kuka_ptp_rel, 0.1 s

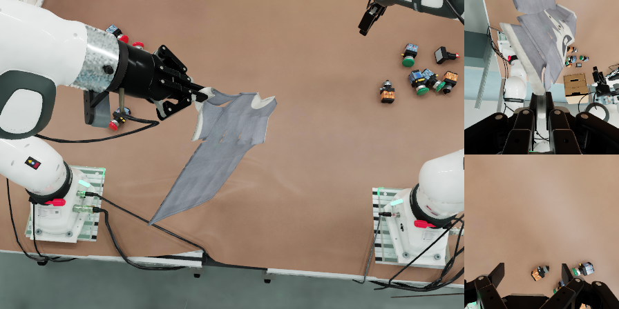R joints 11 -5 9 -127 0 123 -34, 480 -351 255, -1 -1 -100, 81 -59 0, 89. L joints -26 -68 -30 -135 -51 114 -150, 42 86 587, 14 -72 -68, 98 19 0, 11. Camera -303 15 1217, 35 1 -94, 6 -100 1

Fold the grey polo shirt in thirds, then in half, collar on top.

L: PTP_REL {A1 0.08, A2 -0.01, A3 -0.07, A4 -0.02, A5 -0.11, A6 -0.01, A7 0.07}
L: GRIP(0.0)
